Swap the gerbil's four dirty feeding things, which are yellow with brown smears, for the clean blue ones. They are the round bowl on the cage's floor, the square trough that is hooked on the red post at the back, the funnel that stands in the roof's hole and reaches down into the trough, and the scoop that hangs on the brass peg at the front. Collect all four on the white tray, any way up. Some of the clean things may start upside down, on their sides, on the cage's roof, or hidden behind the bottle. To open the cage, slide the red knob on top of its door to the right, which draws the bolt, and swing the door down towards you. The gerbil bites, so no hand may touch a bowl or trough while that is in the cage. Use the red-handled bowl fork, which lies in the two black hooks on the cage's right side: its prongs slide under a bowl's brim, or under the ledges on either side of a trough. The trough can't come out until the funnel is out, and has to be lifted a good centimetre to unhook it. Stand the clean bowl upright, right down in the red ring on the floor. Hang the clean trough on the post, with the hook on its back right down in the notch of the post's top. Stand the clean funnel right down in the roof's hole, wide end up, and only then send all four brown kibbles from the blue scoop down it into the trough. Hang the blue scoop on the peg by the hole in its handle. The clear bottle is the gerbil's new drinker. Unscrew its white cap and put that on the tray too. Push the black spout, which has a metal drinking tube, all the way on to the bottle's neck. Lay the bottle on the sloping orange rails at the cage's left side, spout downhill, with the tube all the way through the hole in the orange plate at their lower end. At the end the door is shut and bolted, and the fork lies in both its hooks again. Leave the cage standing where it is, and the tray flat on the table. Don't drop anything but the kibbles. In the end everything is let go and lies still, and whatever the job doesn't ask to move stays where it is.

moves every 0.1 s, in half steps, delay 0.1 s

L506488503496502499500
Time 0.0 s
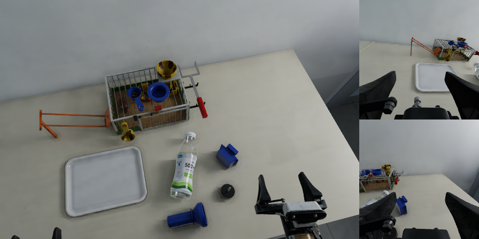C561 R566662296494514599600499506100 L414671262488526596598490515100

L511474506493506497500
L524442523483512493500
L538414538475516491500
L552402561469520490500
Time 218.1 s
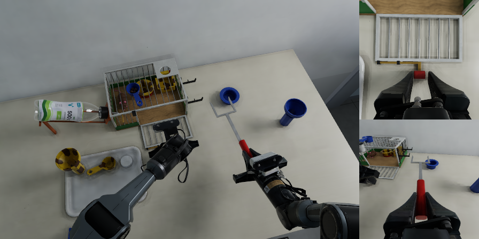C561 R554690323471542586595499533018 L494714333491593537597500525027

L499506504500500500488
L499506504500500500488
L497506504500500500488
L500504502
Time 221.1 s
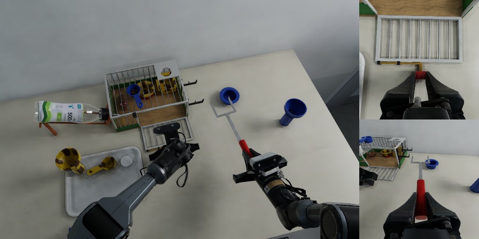C561 R554690323471542586595499533018 L494714332491591539597499525022

L501500494
L501502496
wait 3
L501500496
L501500496
L502502492
L504502489
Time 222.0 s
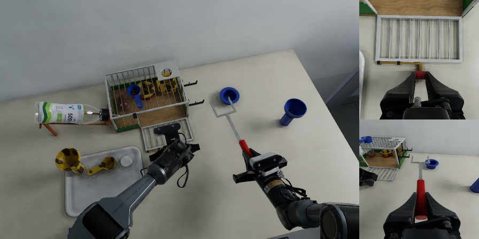C561 R554690323471542586595499533018 L495714331491592539597499525022

L505502487
L502502488
L502502492
L501502496
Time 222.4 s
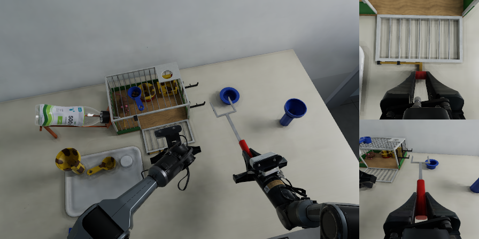C561 R554690323471542586595499533018 L496714329491592538597499525022

hold
hold
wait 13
R501508494490502498490 L497500504502500500505
R504518491482502497490 L497500506
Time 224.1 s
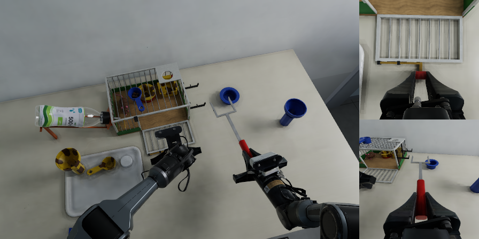C561 R554690323471543586595499533018 L496714328491592538597500525022

R504522489469504492490 L496500509502500500514
R505520487461506491490 L496500511502500500511
R504512489458506488490 L492498519502500500513
R504508491458506486490 L478492539506500499507
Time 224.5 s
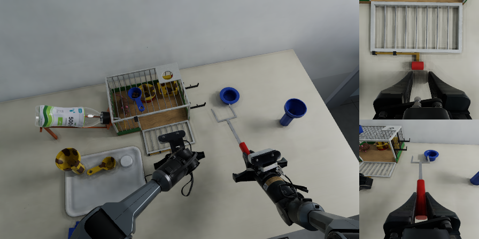C561 R555693321476559577596501529018 L500715322491594534597500524036

R501508494472502488490 L471478545510498500500
R501510496485500491490 L469466543510498502500
R499514496495496495490 L465438534510498500500
R499516496 L464410530512500500500
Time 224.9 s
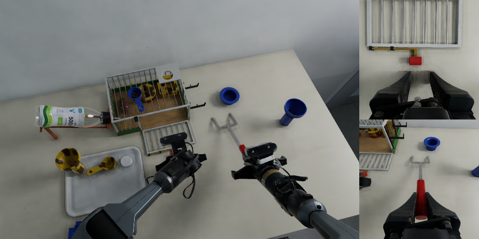C561 R555693321479568570596500528018 L500715321491594533597500525039

R501516496 L465410532513500498500
R501522494 L449414545515502497500
R502526490 L428422556515504497500
R502528488 L413424563517506497500
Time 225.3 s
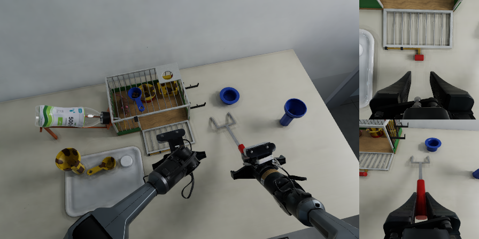C561 R554694322478568571595500530018 L498704319493594534597499525039

R505526487 L426436567517504495500
R505528485 L424434567520504494500
R507532483494500497490 L419432564522504494500
R508536481494500497490 L409424562522504494500
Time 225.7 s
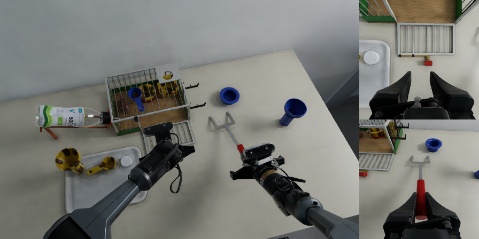C561 R554695322478566572595500530018 L490696322496593535597495522039

R508534481493500497490 L423436561521504496500
R510534481493500497490 L420434556523504496500
R510538480491500496490 L413432551523504496500
R510540478491500494490 L403426549525504497500
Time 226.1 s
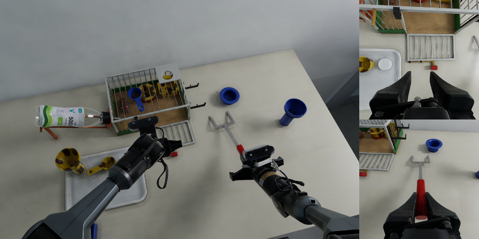C561 R554696322477565573595500530018 L481689324500592539598491520039

R510538478489502494490 L419436552523502498500
R511540476489502496490 L418436547524502501500
R509542473487502495490 L409434540524504501500
R510544471487500495490 L398428533526504501500
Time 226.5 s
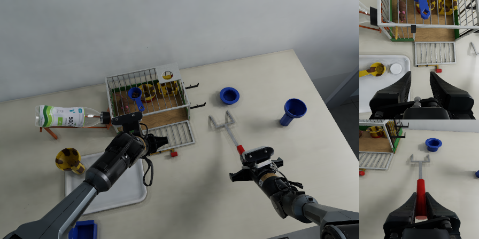C561 R554698322477564574595499530018 L471681324503590544598488518039

R509540473487500495490 L413438538524502501500
R509538473487500495490 L414438534526502501500
R509536473485500495490 L409438527528502501500
R510536471485500495490 L396432521530502504500
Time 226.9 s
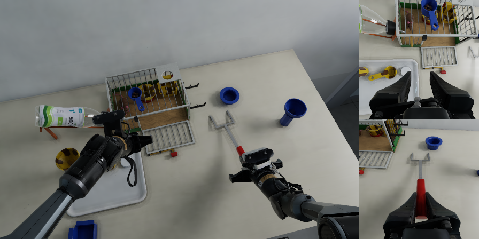C561 R554700321477564574595499530018 L463676324505587549598485516039

R509536473487500495490 L414440526526500505500
R509534473487500495490 L412440522528500505500
R509534473487500495490 L406440515529500506500
R509532473485500495490 L395436506531500508500
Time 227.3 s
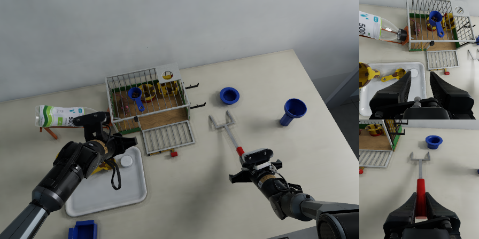C561 R554700321477564573596500530018 L453670322507583555598483514039

R509532473485500495490 L414444514527498507500
R510530471485500495490 L415444510529498510500
R509526473485500495490 L408444501531498510500
R508518477487500495490 L396440492532498512500
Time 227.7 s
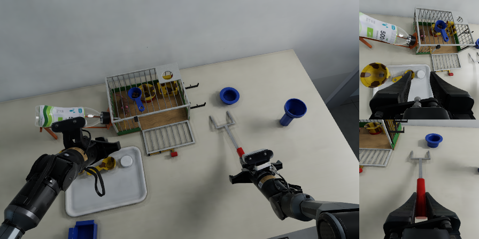C561 R555701320478566572596500529018 L444666318506579561598483513039

R505510485490500498490 L414446502528498512500
R502496488 L415448498528496513500
R499484494 L410450489530494514500
R498476498 L400448479533494517500
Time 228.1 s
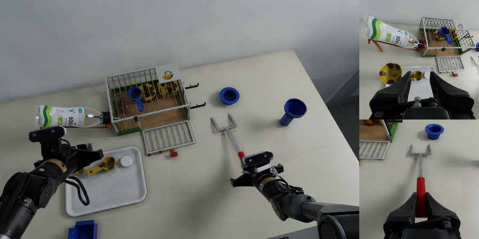C561 R556703317479570568596500529018 L434662313504574567598483512039

R497476504 L418452490530496516500
R496476509506498501490 L419454485529494518500
R495472513508498502490 L415454476531492520500
R495470515510498502490 L405454465532492522500
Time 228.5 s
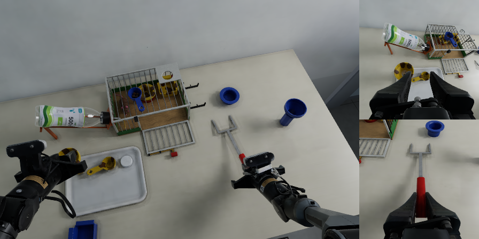C561 R556703315480572566596500529018 L426659307501567574598485512039

R495470517510500502490 L421458479528494522500
R494472519512500502490 L428460480526492521500
R494474521512500502490 L435462479526492521500
R494474521512500502490 L433464477526490521500
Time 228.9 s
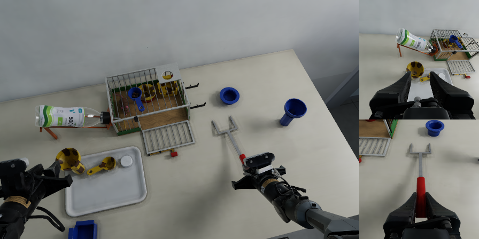C561 R556702315480573566596500529018 L418658300496560580599489513039

R494474521511500504490 L436464482524492523500
R492474521511500504490 L443464487520492522500
R492476519509498504490 L449462492519494520500
R493480517509498504490 L452464495519494520500
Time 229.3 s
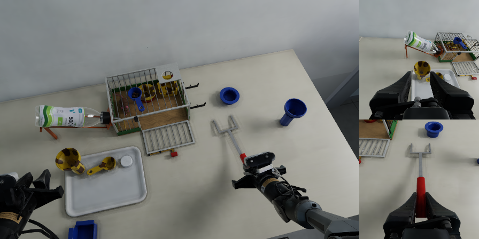C561 R556701316481572567596499529018 L413657295491555583599493515039

R494486511506498503490 L454466495517494519500
R495492505 L458466496517492518500
R497496504 L456466496517492518500
L456466496517492518500
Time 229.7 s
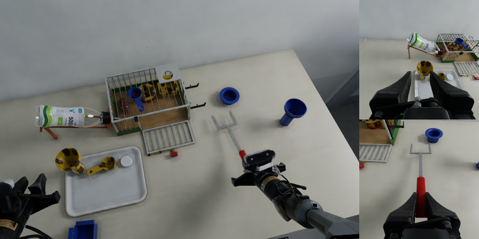C561 R555699317479570568596500530018 L411657292489553584599495516039

L459466500515494517500
L464466505513494517500
L468466508511494514500
L468466508512494512500
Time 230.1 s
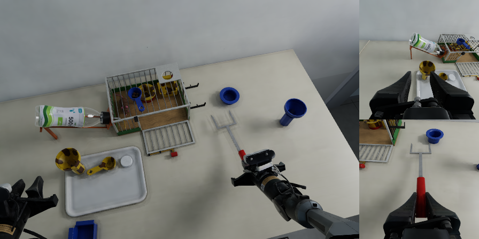C561 R555699317479570568595500530018 L410657291487551585598496517039

L468466508511494514500
L468466510511496514500
L476470510510496512500
L484474507509498508500
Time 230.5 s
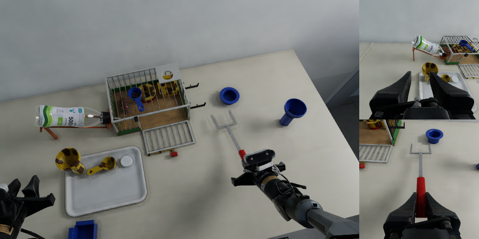C561 R555699318479570568595500530018 L407656291484549586598499519039

L493484505506498503500
L496492501
hold
hold
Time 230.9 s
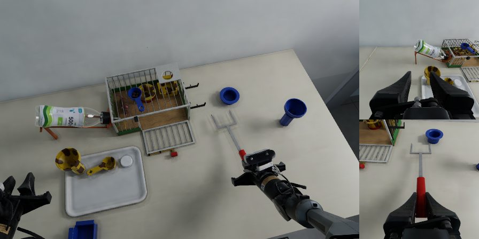C561 R555699318479570568595500530018 L405653292482546587598501519039

hold
hold
hold
R500500500502504498490
R500498500504506499490
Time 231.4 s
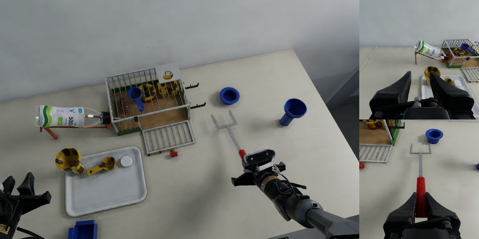C561 R555699318479570569595500530018 L405653292482546587598501519039

R491500492504508499490
R483506482502508500490
R468508465502502500490
R458508455502496500490
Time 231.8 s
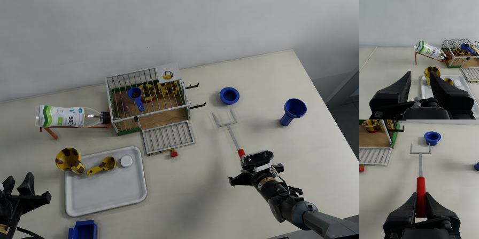C561 R553699316481568571597499526018 L405653292482546587598501519039

R445502447502488500490
R440498444502482500490
R459498458500486500490
R456492465502484500490
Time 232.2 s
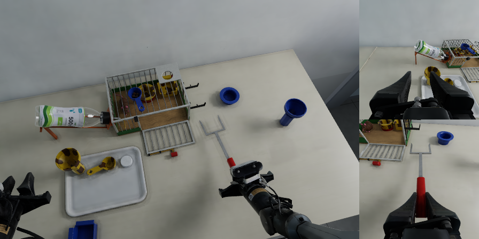C561 R543698309475566570594499534018 L405653292482546587598501519039

R445486467502480500490
R430484474504478501490
R423484485504482503490
R444488495504488503490
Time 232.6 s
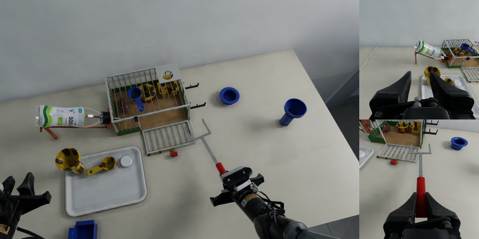C561 R534696306467564569590499544018 L405653292482546587598501519039

R442494507504494503490
R434502514
R432502517504498501490
R432508524504504501490
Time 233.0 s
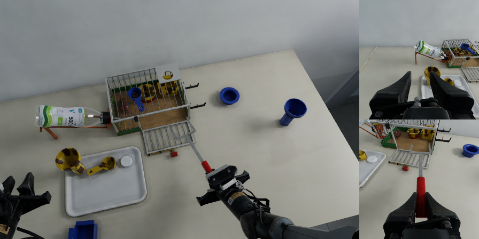C561 R523694307463562569588500547018 L405653292482546587598501519039

R429514529502506500490
R431518530502508498490
R433522532500510498490
R432526534500510498490
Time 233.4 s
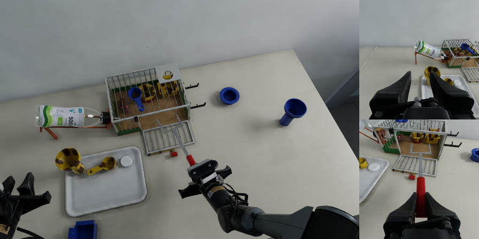C561 R511696313465560572590500544018 L405653292482546587598501519039

R437528533500510498490
R436530535500512498490
R436530537500514498490
R438528537500514498490
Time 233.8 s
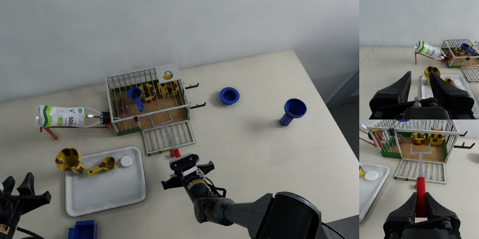C561 R499701320471560575593500537018 L405653292482546587598501519039

R461520523498510498490
R470518519498508498490
R472518519498506498490
R472518519
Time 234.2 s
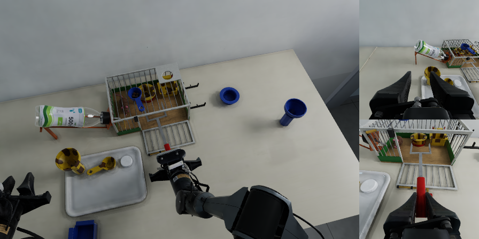C561 R492703325474560576595500532018 L405653292482546587598501519039

R475516516500504498490
R482514511
R488510510
R492508511
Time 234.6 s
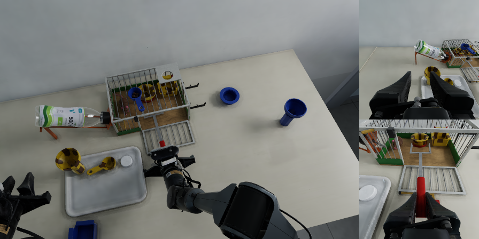C561 R488705328476559577596500530018 L405653292482546587598501519039

R494506511
R495506513
R498508512
R498508510
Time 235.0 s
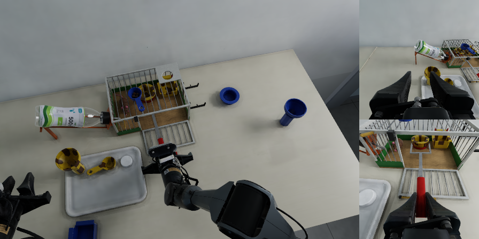C561 R487705331477558578596499529018 L405653292482546587598501519039

R499510504
R498508500
R499508496
R499508496
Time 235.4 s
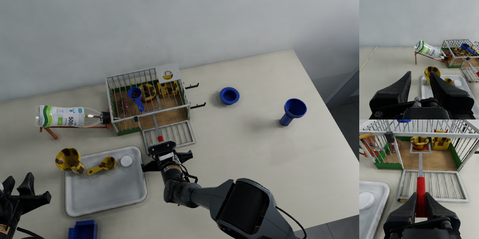C561 R487705332477558578596499529018 L405653292482546587598501519039

R501510496
R499510496
R501508496
R501504496
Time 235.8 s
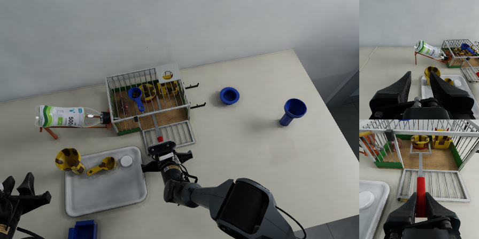C561 R487706332477559577596499530018 L405653292482546587598501519039

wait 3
R500500502
R497502506
R493502513
R492500521
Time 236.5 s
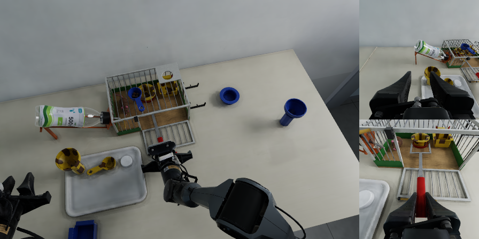C561 R486706332477560577595499530018 L405653292482546587598501519039

R491498527
R490498529
R490498529
R490500529
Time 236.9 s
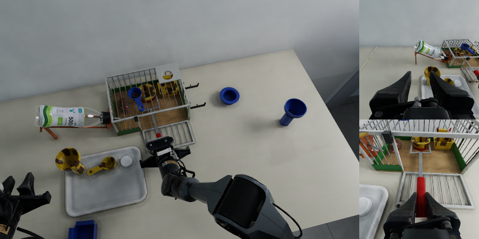C561 R485706336477560577595499530018 L405653292482546587598501519039

R490500529
R490498529
R490498529
R491498527
